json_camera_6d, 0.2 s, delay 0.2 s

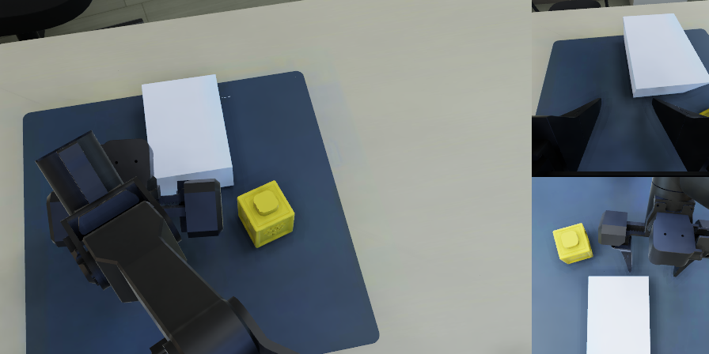R -146 27 748, -6 -19 98, 100 -7 5, 76. Camera 702, 1 -48 -87
{"arm": {"position": [-0.146, 0.027, 0.748], "rotation": [-0.055, -0.981, -0.188, 0.997, -0.066, 0.050], "gripper": 0.076}}

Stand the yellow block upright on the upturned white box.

{"arm": {"position": [-0.126, 0.014, 0.720], "rotation": [-0.151, -0.985, -0.086, 0.989, -0.150, -0.017], "gripper": 0.076}}
